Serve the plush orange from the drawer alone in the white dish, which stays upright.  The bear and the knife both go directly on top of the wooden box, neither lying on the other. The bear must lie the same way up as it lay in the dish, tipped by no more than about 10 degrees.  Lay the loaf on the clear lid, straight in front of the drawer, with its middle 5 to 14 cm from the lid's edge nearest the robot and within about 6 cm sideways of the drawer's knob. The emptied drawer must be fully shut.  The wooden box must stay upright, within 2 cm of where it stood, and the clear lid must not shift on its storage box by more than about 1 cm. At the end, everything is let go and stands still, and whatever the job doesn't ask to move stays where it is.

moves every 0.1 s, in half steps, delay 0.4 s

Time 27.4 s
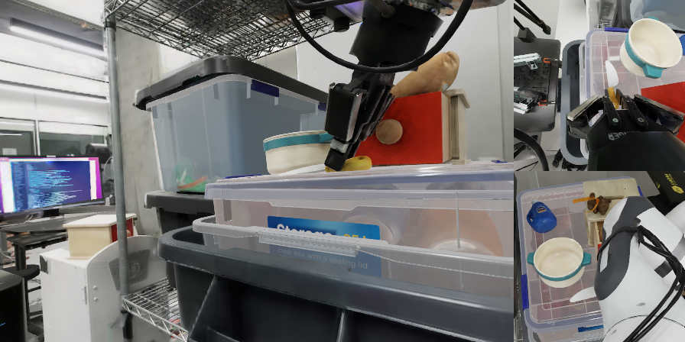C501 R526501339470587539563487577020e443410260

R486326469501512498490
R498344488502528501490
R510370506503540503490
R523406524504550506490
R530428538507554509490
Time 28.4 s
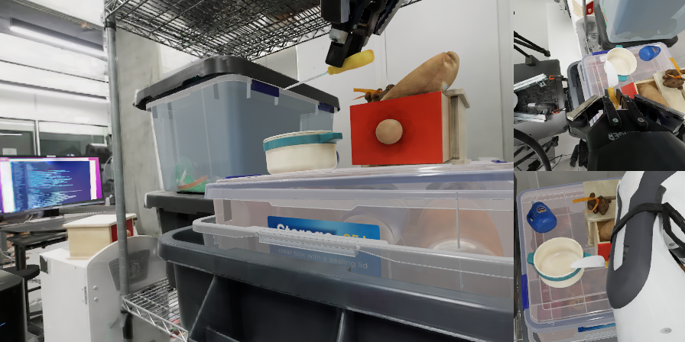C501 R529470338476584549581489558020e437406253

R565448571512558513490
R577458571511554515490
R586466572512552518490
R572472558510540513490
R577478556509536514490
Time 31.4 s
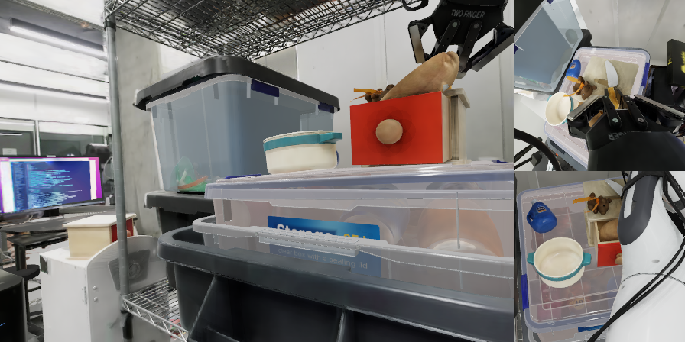C501 R574473365496578563592527472020e467433274

R507494498496506499513
R508496497496506499500
R507496498496506499500
R507496498
R506496500
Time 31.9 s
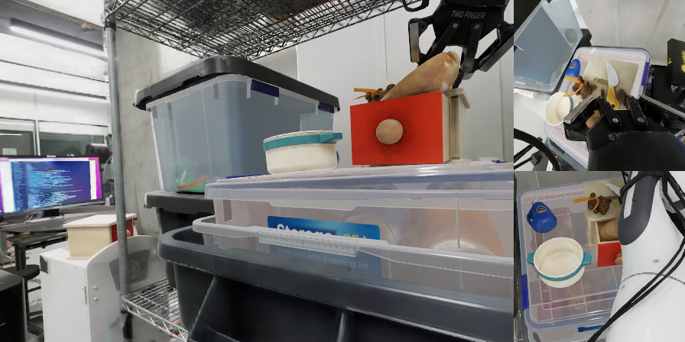C501 R574474365496578562592527472041e467434274

R506496502
R505496504
R503496503
R501496503
R500496504
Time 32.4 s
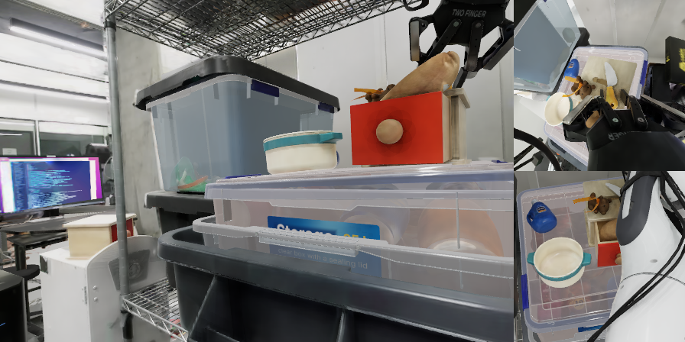C501 R574474365497579561592526470040e467434274

R499496504
R499496504
R499496504
R499496504
R497496501
R497496501
R499496502
R499496502
R499496502
R500496500
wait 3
R497480497506498491500
R494462493509498482500
R485442488512492470500
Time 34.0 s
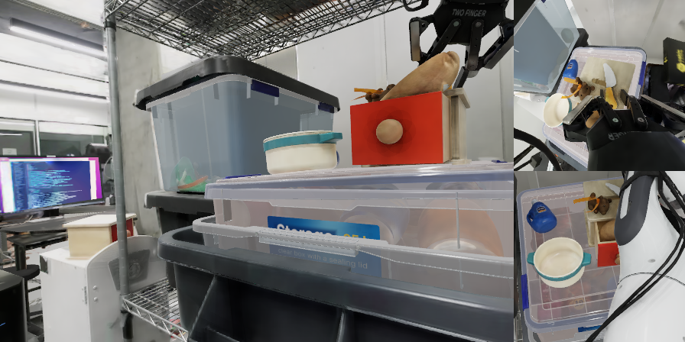C501 R575473365499579561592525469040e466433274

R466432482512486464500
R449442476506474462506
R439460470501466464506
R436482466495460468508
R438498465491458468500
R442504467487456467507
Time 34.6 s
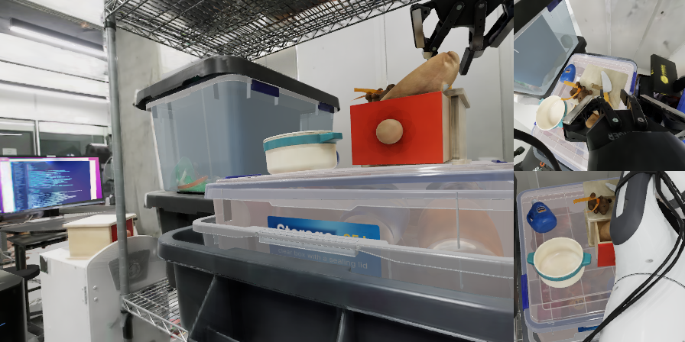C501 R577464365510575565596509474042e462428272

R443506469485456466500
R443504469483456466508
R443504469481458467500
R447504466477462465508
R449504465473464464500
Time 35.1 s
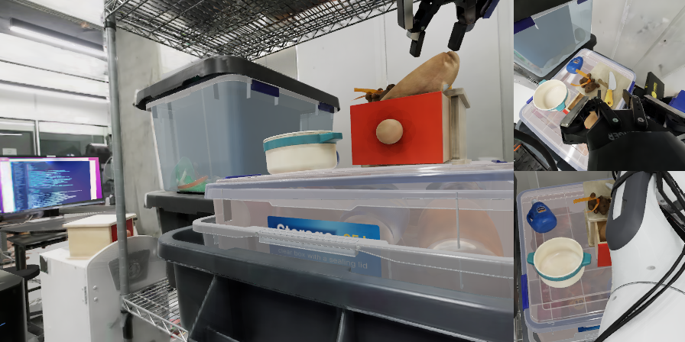C501 R571460362510575565599491496053e455420268

R449506465472466463508
R450508463469468464505
R453510462467470463508
R454510458465474463505
R457512457465476463508
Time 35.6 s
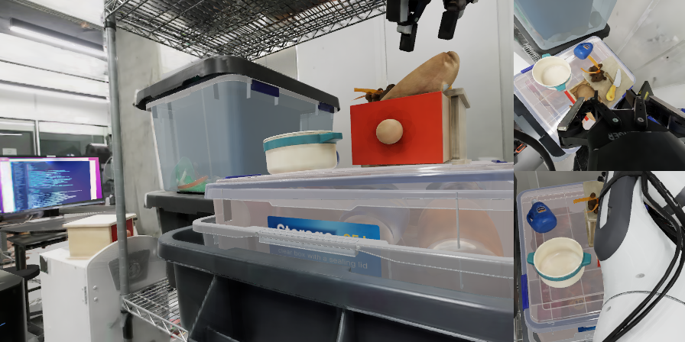C501 R565459357513581556592469523064e449415266

R457512457464478465505
R463512462473482475500
R465512463476484478500
R470514462478486480500
R472514461475486477500
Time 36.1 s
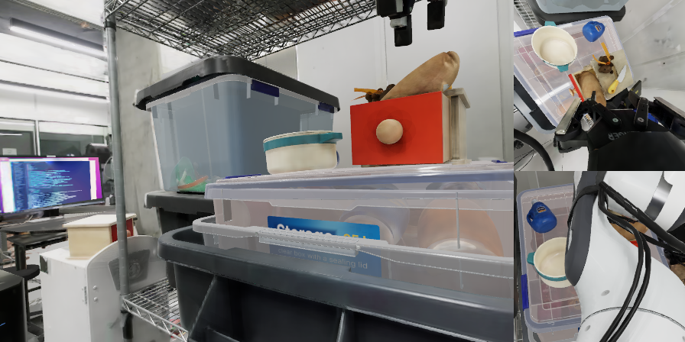C501 R561459353527587541579456543078e442411263

R471512469481488484500
R470512471481488484507
R471510469481488482507
R474510473484492485505
R475510477490494492500
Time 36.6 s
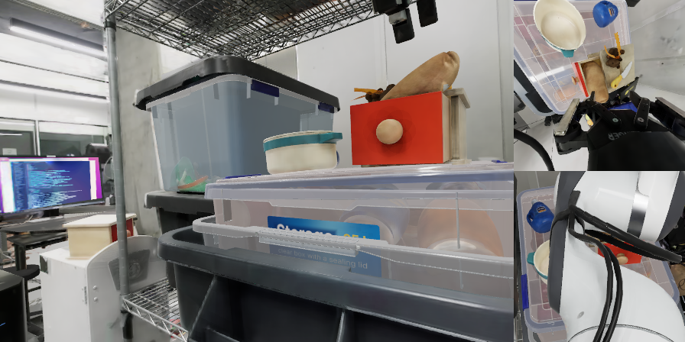C501 R559459350536588531569452554078e437408260

R477510482494496498500
R481510482
R483510483
R482510485
R484508487
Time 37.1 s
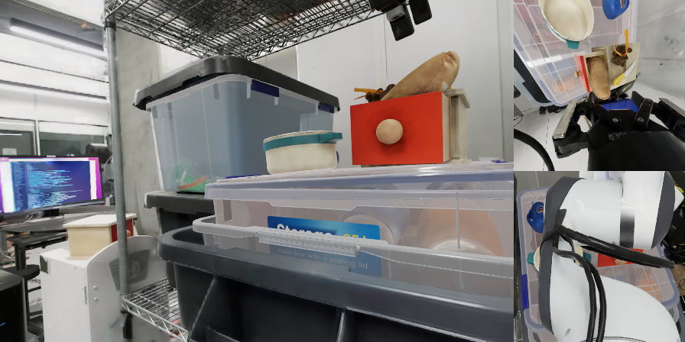C501 R558459348542587526563451560085e435407258

R486504492
R493502495
hold
hold
R504500501
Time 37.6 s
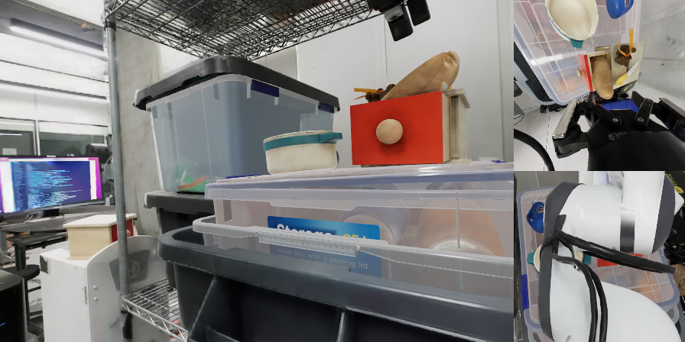C501 R556460346541587526563452561085e434406257

R503500503
R503500503
R503500503
R503500503
R504500501
R504500501
R504500501
R504500501
R504500501
R504500501
R504500501
R504500501
R504500501
R504498501
R504498501
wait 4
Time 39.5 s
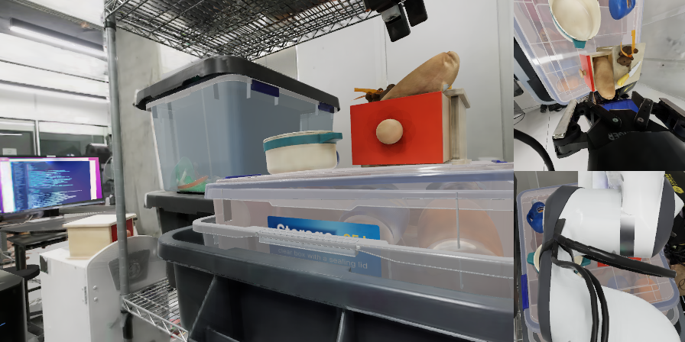C501 R555460346542587526562452562085e433406256

hold
R502516501497502501500
R506530502497502503500
R511548504493504506500
R515556506493504508500
R516552508493504508500
R514546508493504508500
R510536508494504509500
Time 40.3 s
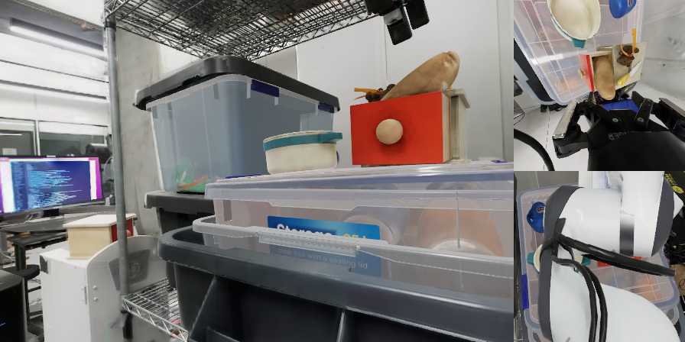C501 R556463346541588524563453562085e434406258

R506528507494504510500
R502522505494502510500
R500518506496502509500
R500516506496502509500
R498518506496502509500
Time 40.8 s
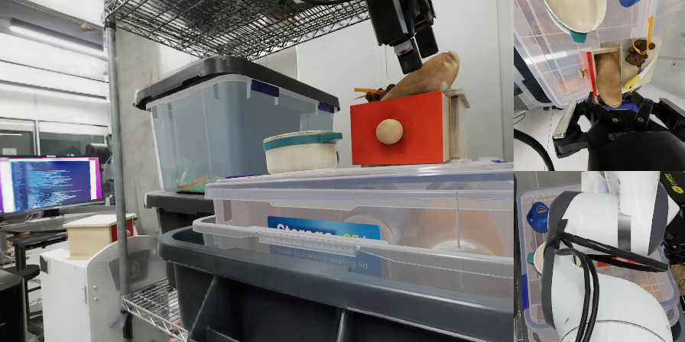C501 R560472347539590519565458564085e438409263

R498518506496502511500
R495512507498502510500
R493508506501502509500
R491502505502500507460
R490500503502500507460
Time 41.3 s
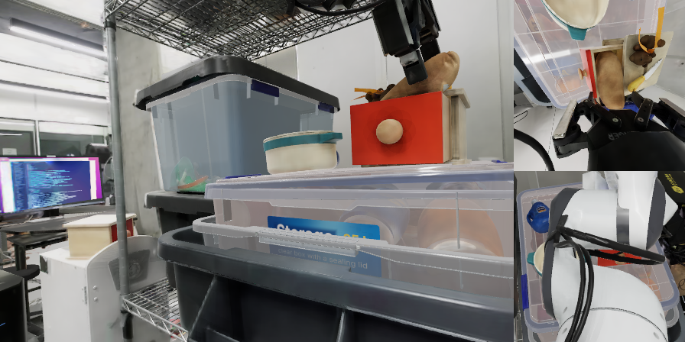C501 R561476347537592515566462565085e440411266

R488500502502500507460
R488500502502500507460
R490500503500500504460
R492500503501500503467
R494502504501500503473
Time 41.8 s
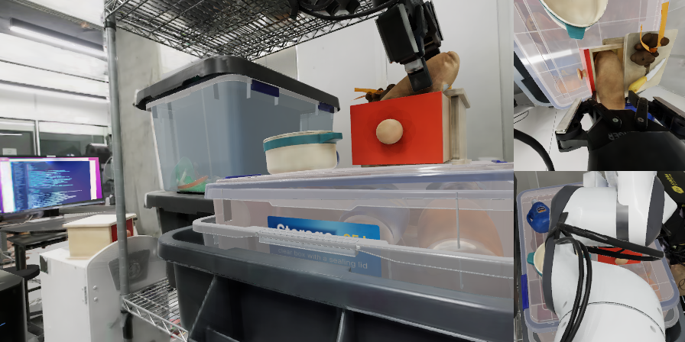C501 R562476348536592515567464565063e442412267

R495502502502500501473
R497502503500500500473
hold
hold
hold
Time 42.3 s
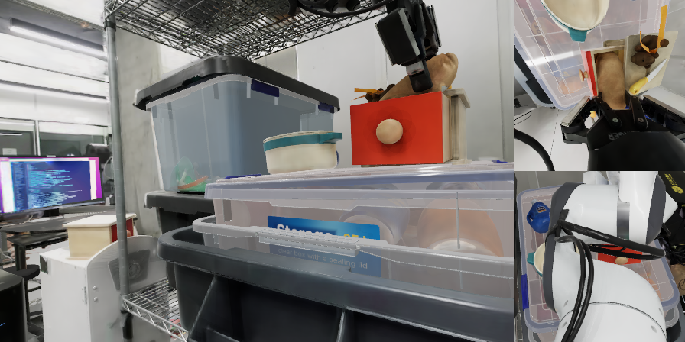C501 R561476348534593515568465565048e442412267

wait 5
R492500488
R485498479
R478496468
R472494457
R479478451503500497490
R489462451507500494490
R502442451512500492490
R508430452514498492490
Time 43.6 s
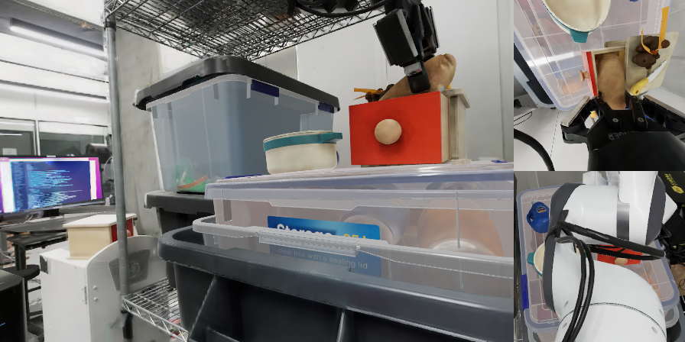C501 R560477347533593515568465565048e441411266

R505418455523496502490
R499412463533496515490
R482434459535492527490
R471456454532486534490
R460488450528482537490
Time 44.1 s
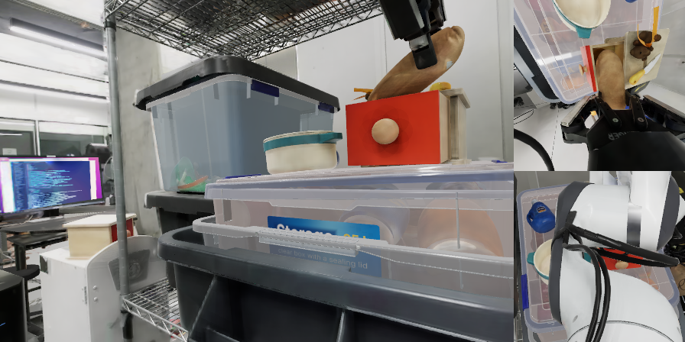C501 R560467341535591520567460562048e438408260

R453512449528480539490
R450534448525478540490
R446550447523478541490
R456570455516484536490
R464584465509488532490
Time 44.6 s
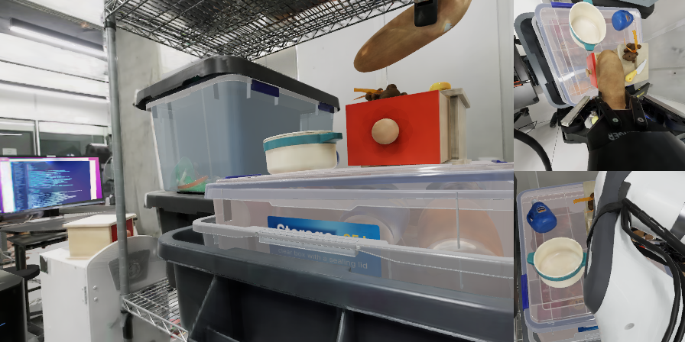C501 R555461335516591539571462560048e438407255

R472592474504492527490
R481596484498496523490
R487596489493498517490
R493588491490500513490
R495570491494500510490
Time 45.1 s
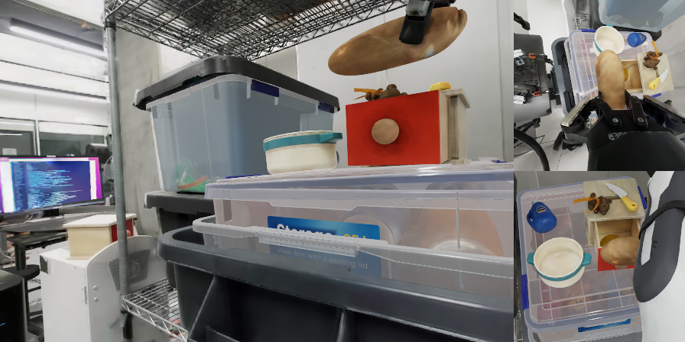C501 R545473328487586549571474565048e441408254

R497558490495502507490
R500548489496502505490
R500540489
R502534490497502501490
R504530491
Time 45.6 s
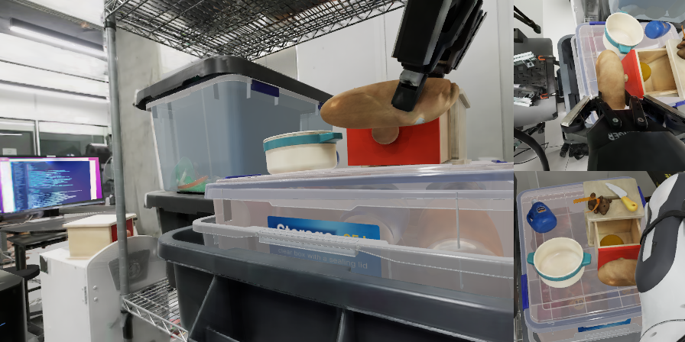C501 R543489328478587544572484567047e446411257

R506524491
R507522492
R509522493
R510524491
R510524491
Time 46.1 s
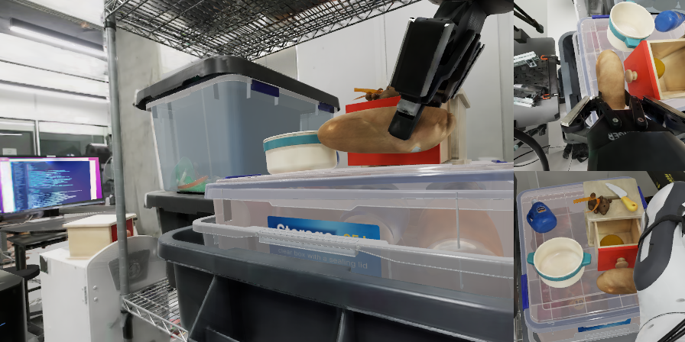C501 R541495327475587542572488568047e448412259

R509520493
R509514493
R509508493501504496526
R511506494501504496526
R511504494501504496526
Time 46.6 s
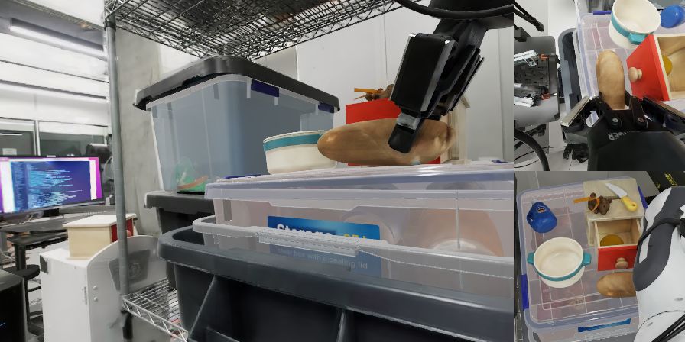C501 R541498327474587541572489568047e448412259

R507504494501504498518
R505502493501504498509
R502500494
R501498496
R497496497
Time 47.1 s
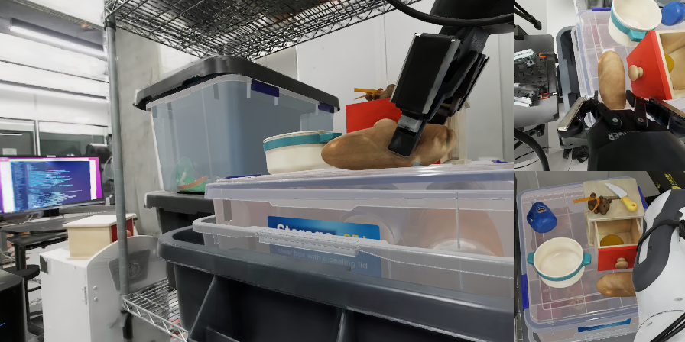C501 R542499327476588542573488568072e448412259

R496494499
R496494499
R496496499
hold
hold
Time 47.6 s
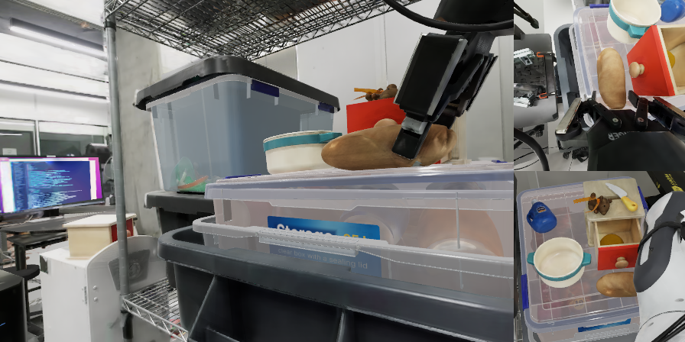C501 R543500326477588542573487567073e448412259

hold
hold
hold
hold
R501482498
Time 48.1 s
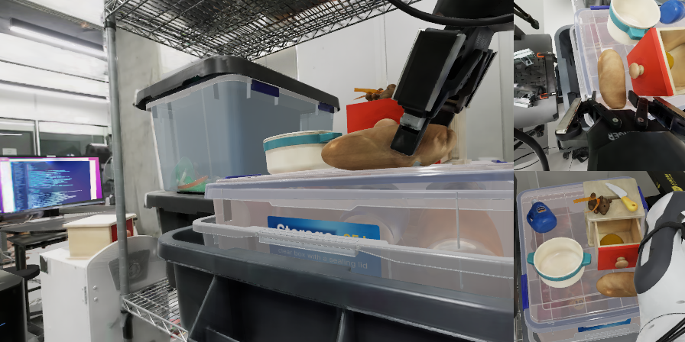C501 R542499326477588543573487567073e447411258

R500462494
R502420490500502500500
R503384486500504500500
R509374499500520500491
R519380512499534497491
R524408527500544496488
R530434538498550493495
R535458548500554494491
R537472553500556496495
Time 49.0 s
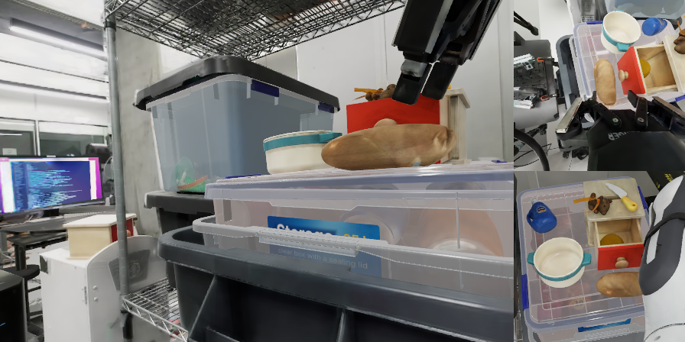C501 R544482326483586548578483560063e444409255

R540480557502556501493
R544482558503556503500
R551486561504556506500
R561490565505556509500
R568496572506556511500
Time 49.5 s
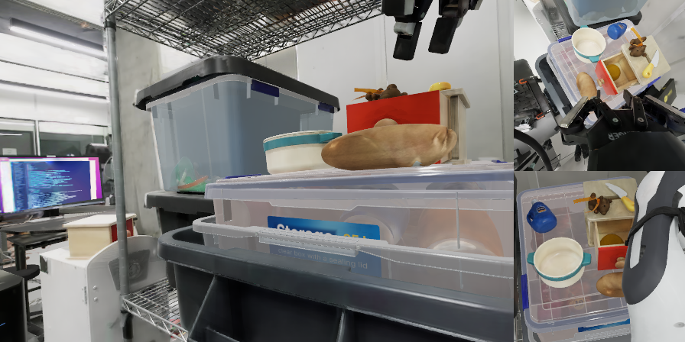C501 R551470336502585553592478531053e439407254

R574498574506552511500
R564500562505538509500
R561500558503534508500
R557500552503530508500
R553496551503530508500
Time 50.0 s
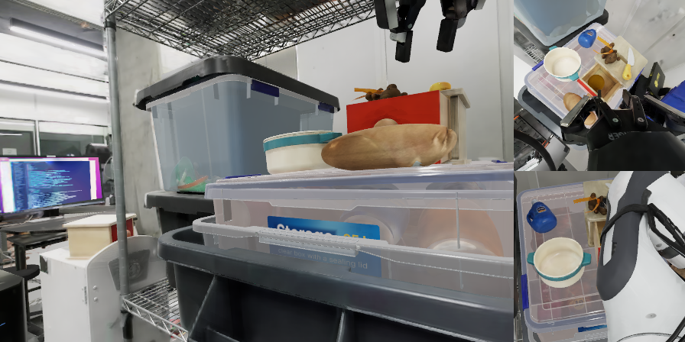C501 R559467346516582555598482497050e440408257

R548498547504526506500
R541500538503520503500
R536500534501516503500
R533500530501514503500
R531498530501514503500
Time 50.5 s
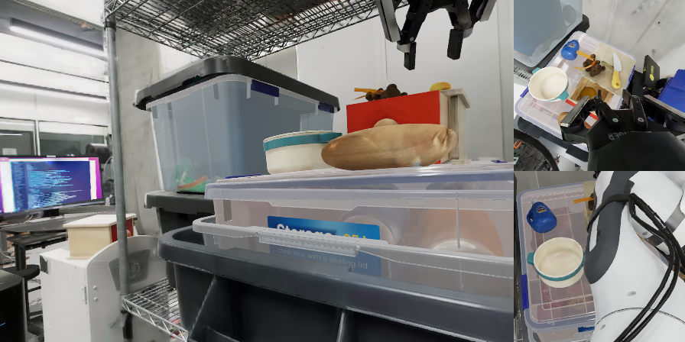C501 R565467353521581555597488480050e444411263

R531500530501514503500
R531500530501514503500
R530502527499514502500
R527502524499510502500
R523502518498508499500
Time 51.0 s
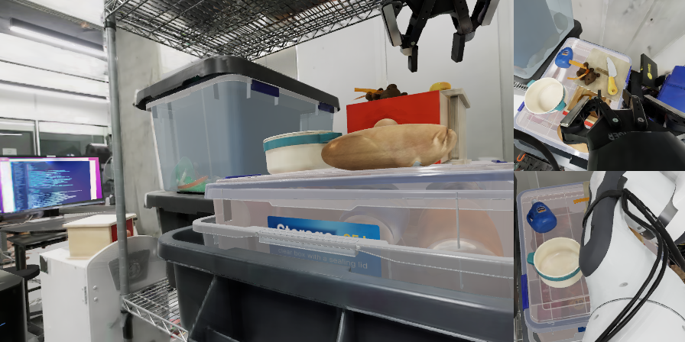C501 R568467357524580555595491471050e446414266

R520502514498506499500
R519502512
R517502511
R517504511
R515504510
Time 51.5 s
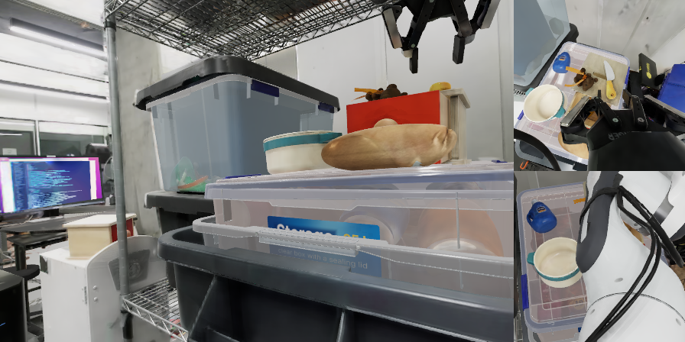C501 R570466359526580555594492467050e447415267

R512504509
R507502505
hold
hold
R498498495
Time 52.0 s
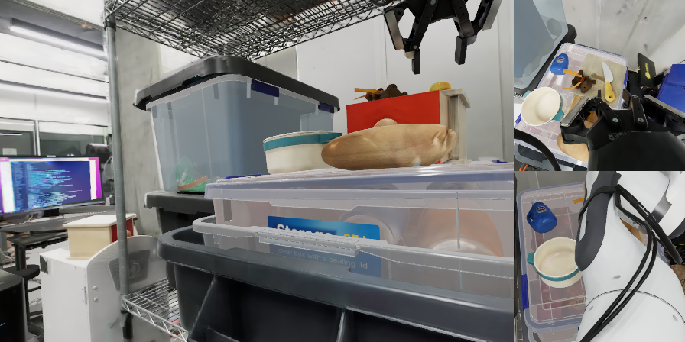C501 R572467360527580554593492465050e448416269

R495498496
R495500496
R494500498
R494500498
R494500498
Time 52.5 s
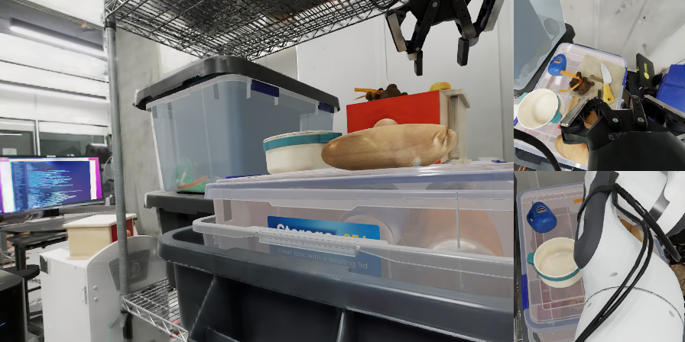C501 R573467361528580553593491465050e449417269

R494500498
R494500498
R494500498
R494500498
R494500498
R494500498
R494500498
R496500499
R496502499
R497502497
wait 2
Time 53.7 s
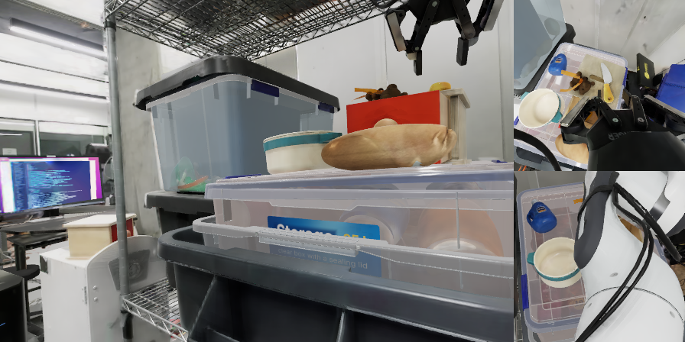C501 R573466360527580553593492465050e449417269

hold
hold
hold
hold
R504506512495498502500
R506512522491498507500
